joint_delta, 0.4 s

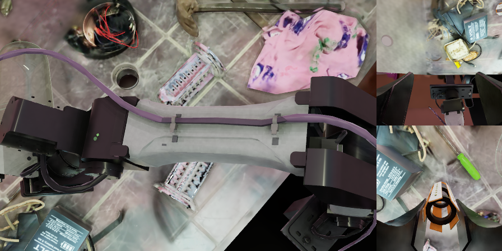R joints 37 109 83 -28 -11 -14, 361 66 107, 35 49 -80, 81 -58 -1, 38. L joints 10 85 109 -88 5 10, 272 269 310, 44 -1 -90, -2 -100 0, 87. Camera 149 0 764, 18 -19 -96, -71 -70 0

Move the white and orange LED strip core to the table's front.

R501469550427500501462
